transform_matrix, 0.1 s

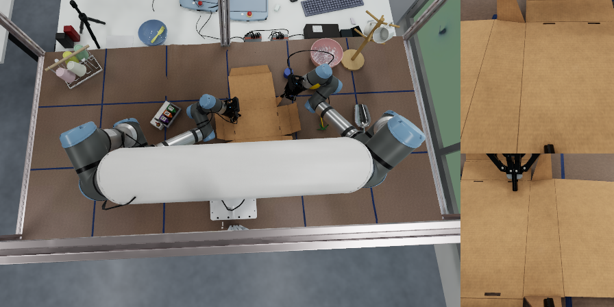R 564 -326 83, -4 57 -82, 100 6 -1, 0. L 480 -59 17, 3 -57 -82, -100 -5 0, 0. Camera -148 13 1628, 24 0 -97, -5 -100 -1
right matrix: -0.047 0.998 -0.041 0.564 0.817 0.062 0.574 -0.326 0.575 -0.007 -0.818 0.083; gripper: 0.000
left matrix: 0.045 -0.998 0.031 0.480 -0.818 -0.055 -0.573 -0.059 0.574 0.000 -0.819 0.017; gripper: 0.000

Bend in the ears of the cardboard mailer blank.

right matrix: -0.048 0.998 -0.039 0.512 0.816 0.061 0.574 -0.330 0.576 -0.005 -0.818 0.099
left matrix: 0.047 -0.998 0.030 0.479 -0.819 -0.056 -0.571 -0.057 0.571 0.002 -0.821 0.015
